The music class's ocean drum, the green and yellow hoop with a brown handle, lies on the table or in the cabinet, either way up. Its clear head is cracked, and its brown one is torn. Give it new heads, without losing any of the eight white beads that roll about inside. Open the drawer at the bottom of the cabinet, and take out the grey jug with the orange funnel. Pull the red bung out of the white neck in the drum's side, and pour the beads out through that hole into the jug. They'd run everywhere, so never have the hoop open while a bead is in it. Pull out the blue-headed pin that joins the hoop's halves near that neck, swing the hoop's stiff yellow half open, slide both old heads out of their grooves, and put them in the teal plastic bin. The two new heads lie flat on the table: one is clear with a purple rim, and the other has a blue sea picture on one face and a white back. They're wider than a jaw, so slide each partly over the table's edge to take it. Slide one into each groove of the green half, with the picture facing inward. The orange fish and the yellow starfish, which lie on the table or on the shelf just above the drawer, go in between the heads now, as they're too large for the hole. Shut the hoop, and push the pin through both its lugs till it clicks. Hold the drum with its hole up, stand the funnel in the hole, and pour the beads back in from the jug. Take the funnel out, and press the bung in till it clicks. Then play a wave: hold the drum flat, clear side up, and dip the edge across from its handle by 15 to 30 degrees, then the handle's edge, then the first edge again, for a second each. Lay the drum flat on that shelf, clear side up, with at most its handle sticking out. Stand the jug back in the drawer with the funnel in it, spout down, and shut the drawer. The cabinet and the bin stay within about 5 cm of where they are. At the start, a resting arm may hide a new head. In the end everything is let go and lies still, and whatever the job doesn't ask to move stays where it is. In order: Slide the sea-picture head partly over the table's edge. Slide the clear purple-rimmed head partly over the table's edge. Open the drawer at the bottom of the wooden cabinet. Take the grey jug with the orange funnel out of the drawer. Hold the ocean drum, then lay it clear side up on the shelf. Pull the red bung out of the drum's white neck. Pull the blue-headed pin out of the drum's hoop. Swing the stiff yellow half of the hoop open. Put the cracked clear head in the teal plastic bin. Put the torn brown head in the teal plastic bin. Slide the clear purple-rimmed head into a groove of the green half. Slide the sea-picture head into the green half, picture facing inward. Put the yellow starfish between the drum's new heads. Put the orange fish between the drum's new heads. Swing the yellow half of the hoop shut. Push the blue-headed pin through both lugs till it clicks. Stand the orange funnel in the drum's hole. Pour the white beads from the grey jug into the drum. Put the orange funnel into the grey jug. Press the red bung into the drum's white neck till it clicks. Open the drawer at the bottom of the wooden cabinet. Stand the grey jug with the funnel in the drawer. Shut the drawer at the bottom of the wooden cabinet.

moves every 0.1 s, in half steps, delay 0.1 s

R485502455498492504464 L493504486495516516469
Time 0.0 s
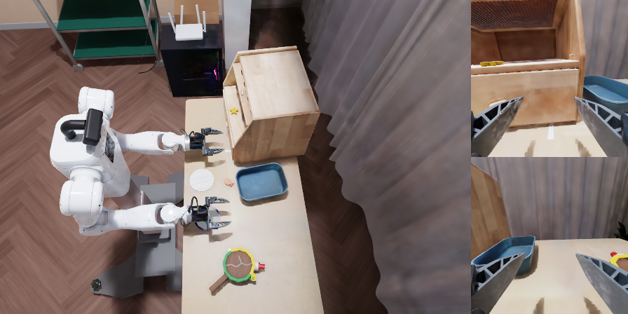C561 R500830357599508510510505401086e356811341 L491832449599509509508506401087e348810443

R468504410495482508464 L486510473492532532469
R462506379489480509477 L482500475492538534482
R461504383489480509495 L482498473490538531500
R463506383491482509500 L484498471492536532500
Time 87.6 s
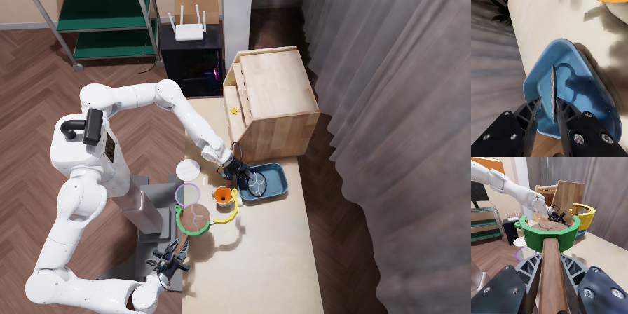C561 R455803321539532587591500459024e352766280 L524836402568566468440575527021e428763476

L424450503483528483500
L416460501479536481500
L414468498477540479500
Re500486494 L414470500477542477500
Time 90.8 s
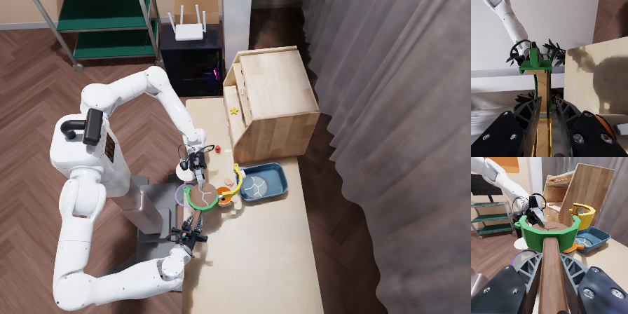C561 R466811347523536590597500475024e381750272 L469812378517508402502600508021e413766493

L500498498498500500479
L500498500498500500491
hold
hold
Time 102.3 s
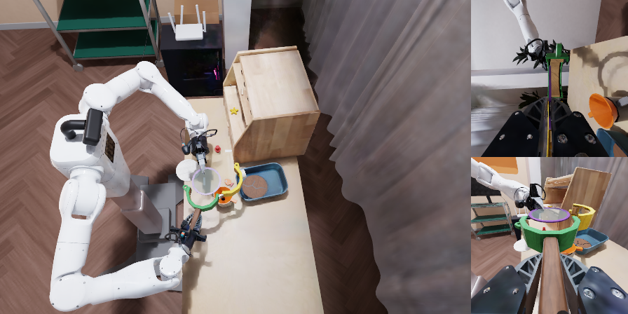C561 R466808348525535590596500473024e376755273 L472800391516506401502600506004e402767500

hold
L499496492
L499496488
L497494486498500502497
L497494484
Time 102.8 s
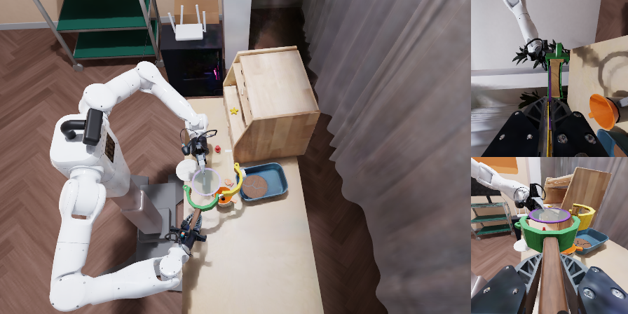C561 R466808348525535590596500473024e376755273 L472799390516506401501600506004e403768500

L495496482
L493496484
L493498486
L495498484
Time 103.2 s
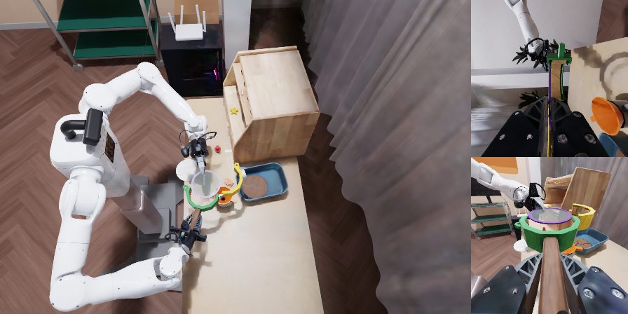C561 R466808348525535590596500473024e376755273 L472799387516506401501600506004e403768499

L495498486
L495498486
L493498484
L493498484
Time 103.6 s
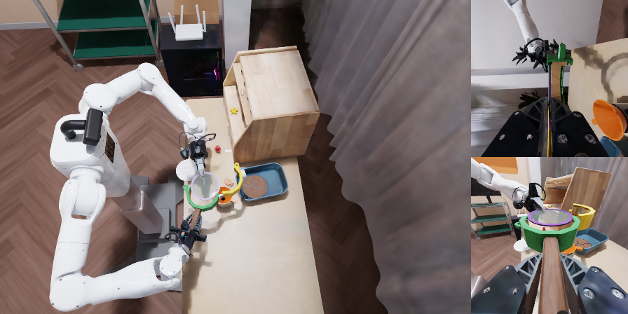C561 R466808348525535590596500473024e376755273 L471799385516506401501600506004e404769499

L495498484
L495498484
L493498486
L493498486
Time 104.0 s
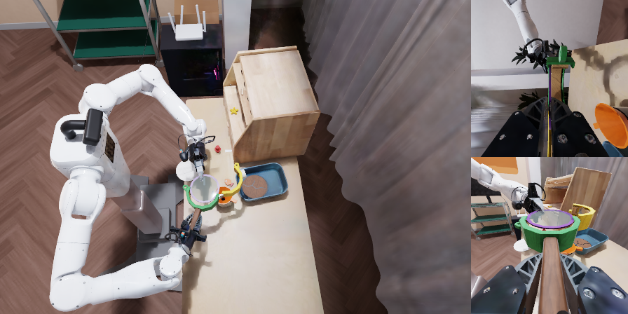C561 R466808348525535590596500473024e376755273 L470799383516506401501600506004e405769498

L495498484
L495498484
L495498484
L493498484
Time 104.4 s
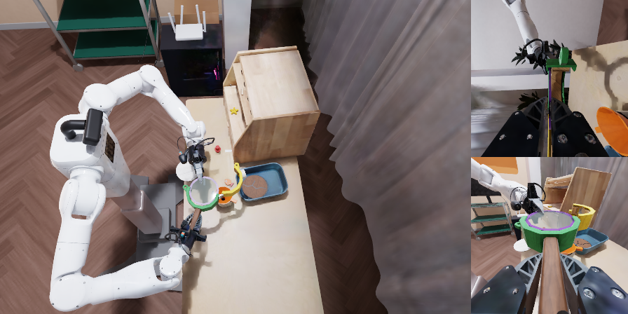C561 R466808348525535590596500473024e376755273 L470800380516506401501600506004e405770497

L493498486
L495498486
L495498484
L495496484
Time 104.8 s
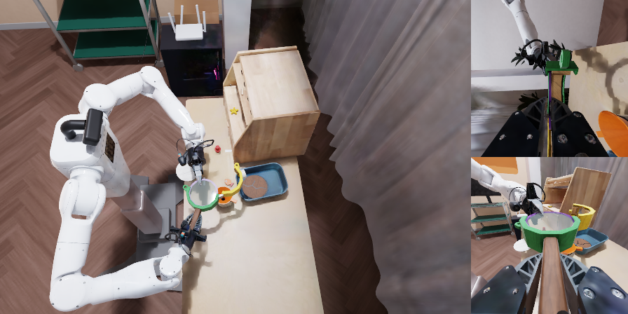C561 R466808347525536590596500473024e376755273 L469800378516506402501600506004e406771496

L495496488
R498498504 L493496492
R498498504 L500500500500500500497
R498498504
R498498504
R498498504
R498498504 L500500498500500500519
R498498504 L500500498500500500519
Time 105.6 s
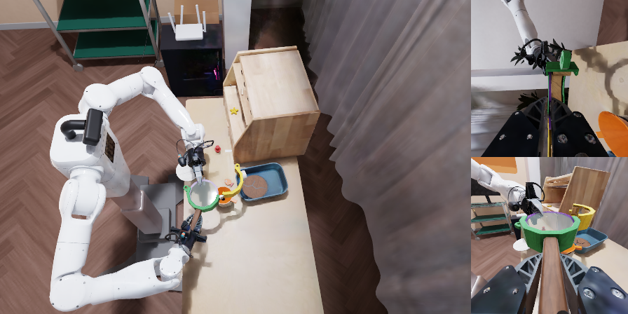C561 R466808347525536590596500473024e376755273 L469800377517506402501600506008e406771496

L500500500500500500514
hold
hold
hold
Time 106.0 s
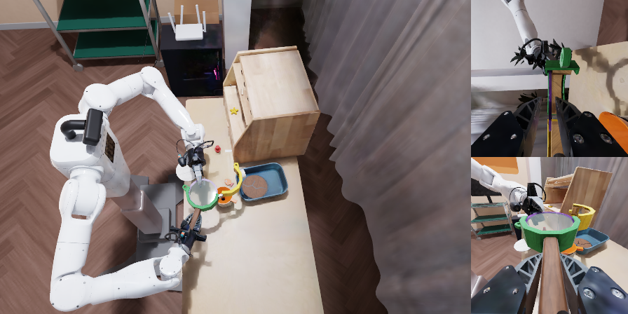C561 R465808348525536590596500473024e376755273 L469800377517506402501600506021e405770497

hold
L502498532
L502496564
L494506568490496523500
L484516557481492547500
L473530544478490559500
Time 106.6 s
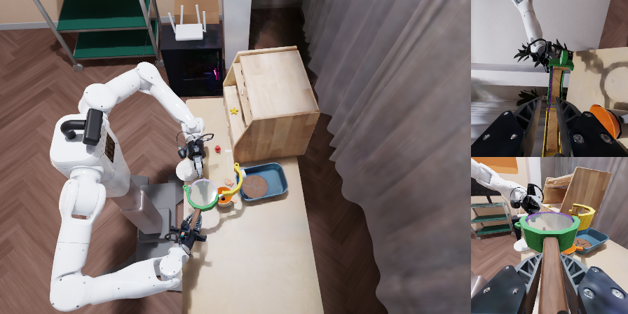C561 R466808348525536590596500473024e376755273 L468801389519501402483599498021e400768501

L469534538480488563500
L464534532478490565500
L466532530476492563500
L466532530476492563500e465504512
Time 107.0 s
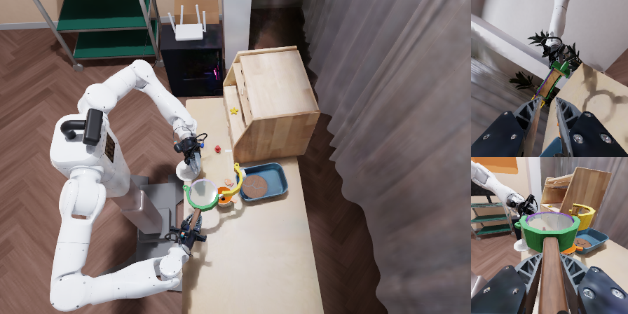C561 R466808348525536590596500473024e376755273 L462808397528496404441578480021e393768505

L466532532476490565500e463502514
L468528532476490563500
L468528532476490563500
L466532532476490565500
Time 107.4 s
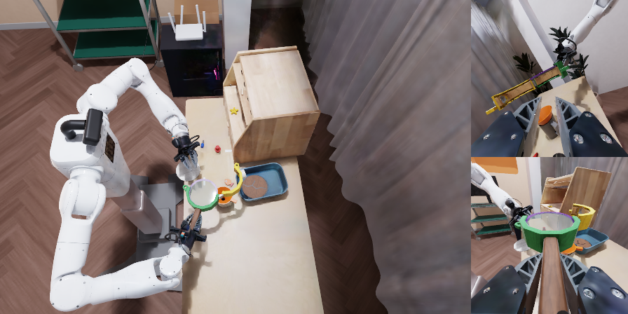C561 R466808348525536590596500473024e376755273 L457814405539495408415537462021e387767507

L464532530476490563500
L464532530476490563500
L464532530474490562500
L462536530468486558500e468504504
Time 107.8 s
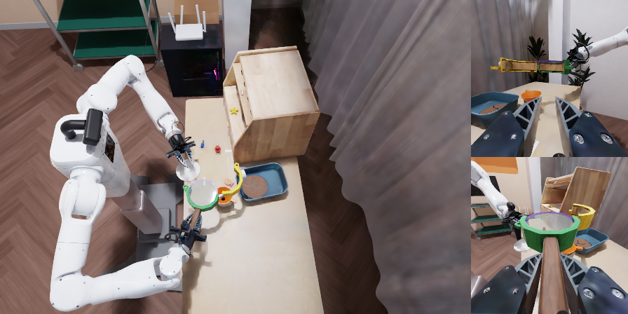C561 R466808348525536590596500473024e376755273 L450821411548498412413488453021e382765509

L460540530464484556500e468516500
L462546530461478550500
L464548528457474543500
L457554521453472541500
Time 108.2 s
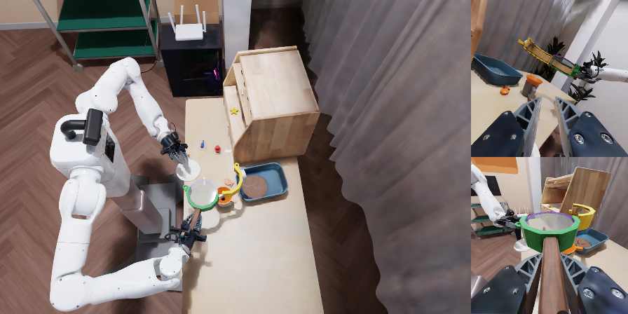C561 R466808348525536590596500473024e376755273 L442829417563493422434443452021e377770508

L456556523453472541500
L454556523453472541500
L460554526453470539500e442552472
L460552524453470539500e434548470
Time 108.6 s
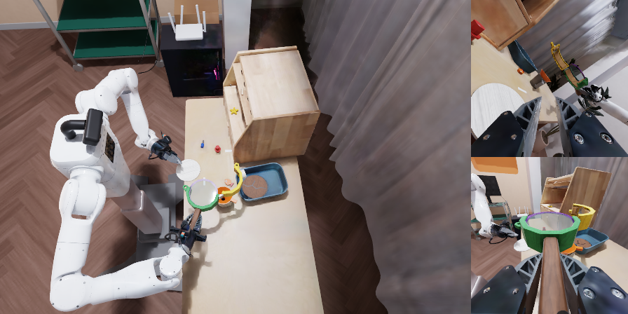C561 R466808348525536590596500473024e376755273 L433840422580490441466412468021e371779503

L464550530454468537500
L464550528454468537500
L460554526453468539500
L477530515475482522500
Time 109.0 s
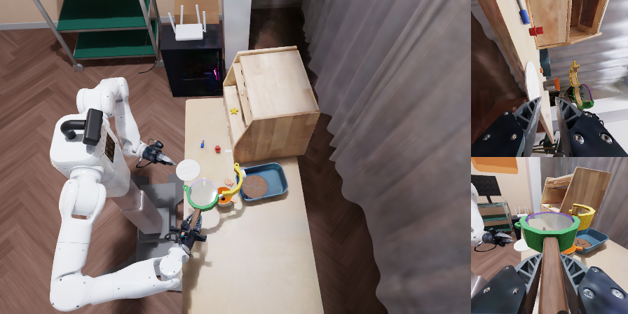C561 R466808348525536590596500473024e376755273 L425851428593499464498400497021e361786498

L494506502494496506500
L504498502
hold
hold
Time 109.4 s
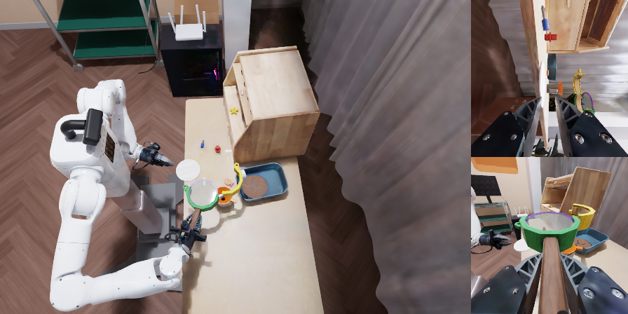C561 R466808348525536590596500473024e376755273 L424852428594501466501400500021e358788496

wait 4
L506516498
L514530497
L526524494
L535512490
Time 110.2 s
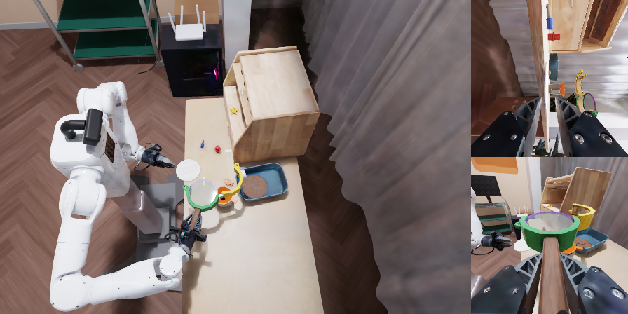C561 R466808348525536590596500473024e376755273 L426855427594501466501400500021e359790495

L539504488
L537500488
L527500492
L518500493
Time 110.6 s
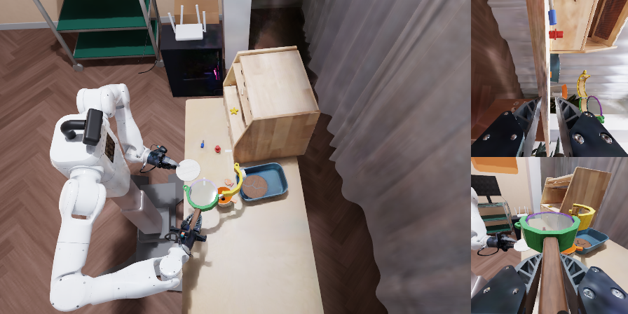C561 R466808348525536590596500473024e376755273 L434856425594501466501400500021e362792493

L508500497
Le492502497
Le490502497
hold
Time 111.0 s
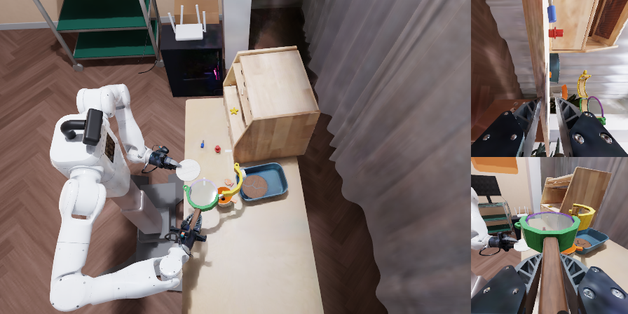C561 R466808348525536590596500473024e376755273 L435856425594501466501400500021e362792493

hold
hold
hold
L500500498502500500479
L500500498502500498479
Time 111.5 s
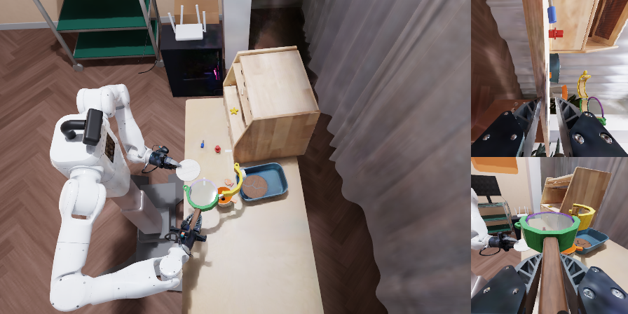C561 R466808348525536590596500473024e376755273 L435856425594501466501400500010e361792493

L500500500500500498491
hold
hold
hold
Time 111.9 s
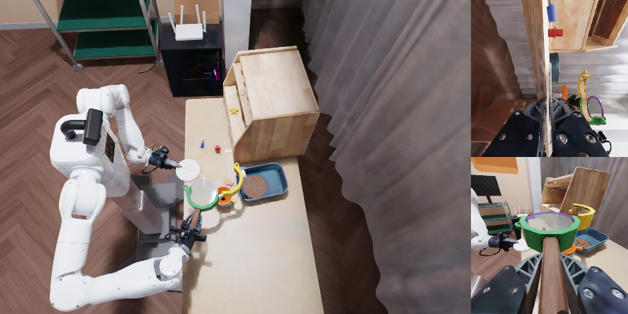C561 R466808348525536590596500473024e376755273 L435856425594500466500400500003e362791493

L498476500506504496497
L496450500513508491497
L506450496531516478497
L517464491546524467497
L522472495550526463497
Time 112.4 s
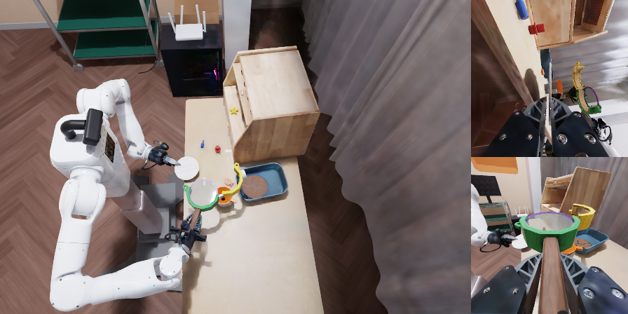C561 R466808348525536590596500473024e376755273 L436848424589495455483404479003e364786498

L520476499552526463497
L520478499552526463497e517468523
L522476499552526463497e511466523
L526470502550524463497
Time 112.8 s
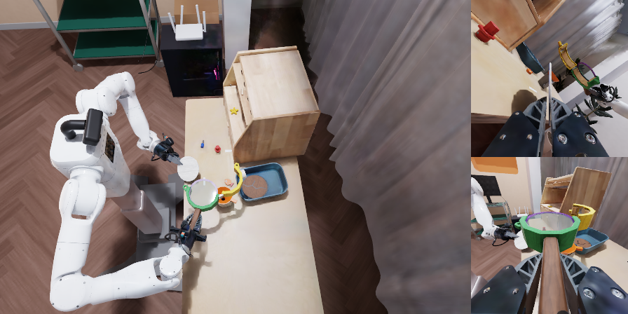C561 R466808348525536590596500473024e376755273 L439844423576494435452427451003e370780503

L528468500551524461497
L522470495551526461497
L520472497550526463497
L522470497550524463497
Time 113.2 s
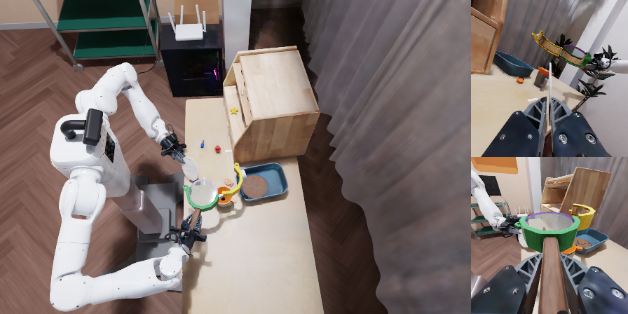C561 R466808348525536590596500473024e376755273 L444838423561503421426466442003e373771507

L524468496549524461497e495464516
L533462488543524453497e497480508
L537460484540522446497
L543458479530520442497
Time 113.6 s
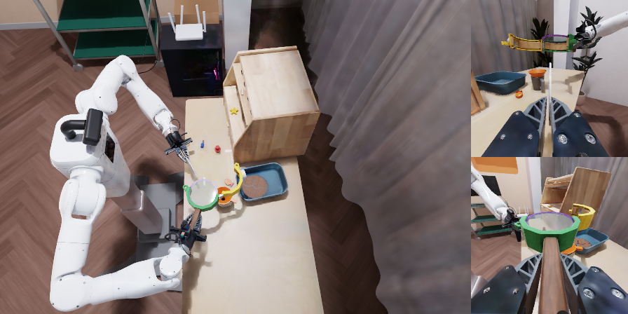C561 R466808348525536590596500473024e376755273 L449833421548514414413512453003e374767509

L544456473522518439497
L548458469518518437497
L548458469516518435497
L550458471516518435497
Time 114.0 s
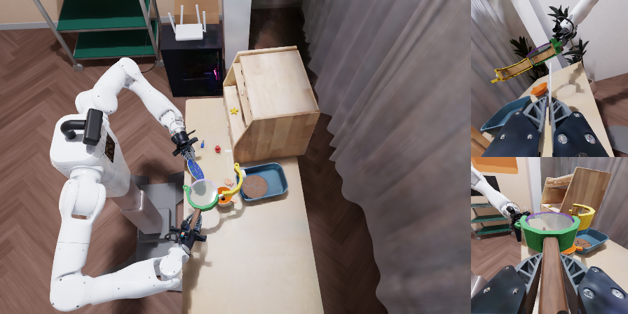C561 R466808348525535590596500473024e376755273 L458824414540507409424558471003e379770507

L548458471516518437497
L550456471516518435497
L550458471516518435497
L552456471516518437497
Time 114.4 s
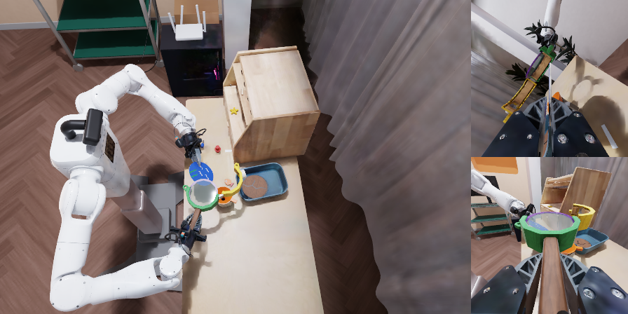C561 R466808348525535590596500473024e376755273 L466816408528503404457590490003e386777502

L550456471516518437497
L543460461514516441497
L535466452513514447497
L514480445506508470497
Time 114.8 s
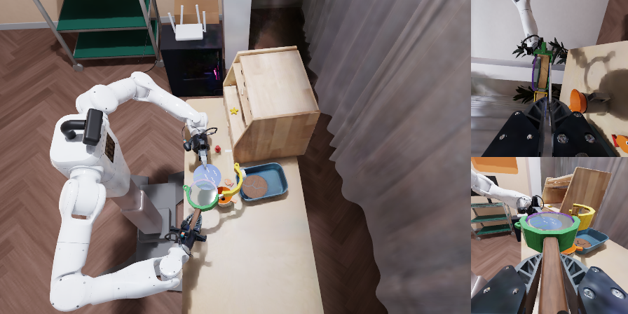C561 R466808348525535590596500473024e376755273 L474810399516506402498600506003e393782497

L496490442501502492497
L486502463
L491498485
hold
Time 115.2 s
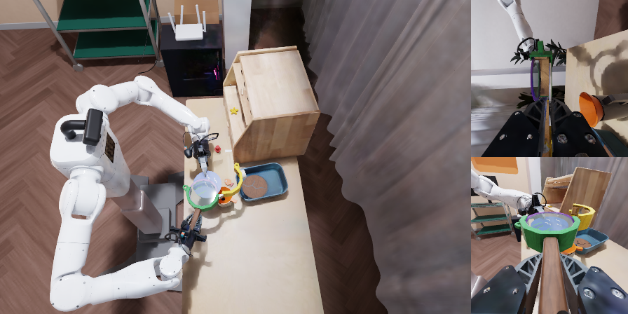C561 R466808348525535590596500473024e376755273 L473808392516506401502600506003e396784494

hold
L498498494
L497498488
L495498486
L493498486
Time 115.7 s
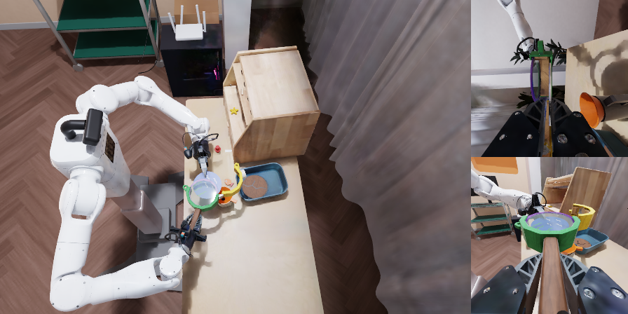C561 R466808348525535590596500473024e376755273 L473808391516506401502600506003e396783494

L493498486e510490503
L493500486e512488503
L495500488
L495500486
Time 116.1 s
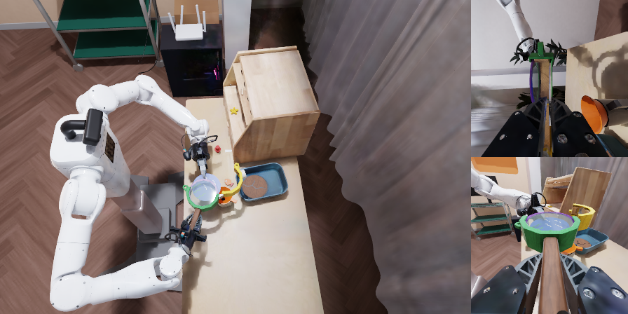C561 R466808348525535590596500473024e376755273 L472809388516506401502600506003e397783494

L495498486
L495498486
L495500486
L495500486
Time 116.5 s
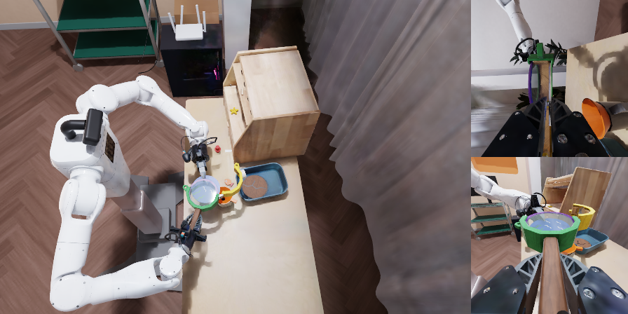C561 R466808348525535590596500473024e376755273 L472809386516506401502600506003e398783493

L493498486
L491500483e510496499
L491500483e510494499
L495500486
